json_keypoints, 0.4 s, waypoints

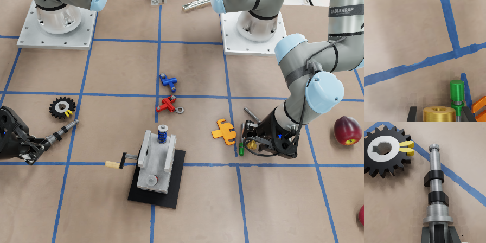R 504 -325 21, -41 37 -84, 71 71 -3, 20. L 501 284 32, -4 -22 -98, -25 -94 22, 46. Camera 866 18 799, -50 6 -87, 2 100 6
{"right": {"points": [552.7, -369.2, 121.2, 489.7, -339.3, 21.5, 518.2, -310.9, 20.2]}, "left": {"points": [506.5, 309.9, 148.6, 493.1, 253.0, 38.8, 509.4, 315.1, 24.3]}}

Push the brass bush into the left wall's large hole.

{"right": {"points": [552.1, -369.6, 121.3, 493.7, -335.0, 21.3, 513.9, -315.1, 20.4]}, "left": {"points": [506.1, 307.8, 142.6, 492.6, 251.2, 32.7, 508.9, 313.0, 18.4]}}
